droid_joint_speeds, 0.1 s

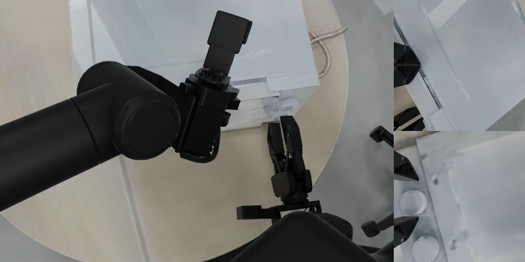R joints 35 -24 39 -116 36 52 -63, 262 -261 106, 90 -43 1, -12 -24 96, 54. L joints 68 168 75 -110 145 32 48, 358 -151 281, 30 -38 -88, -80 -61 -1, 0. Camera 176 13 979, 19 -12 -97, -55 -84 0

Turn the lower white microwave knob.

[0.00, -0.01, -0.01, -0.01, 0.00, 0.00, 0.00, 0.50, 0.00, 0.01, 0.00, 0.03, 0.00, 0.02, -0.01, 1.00]
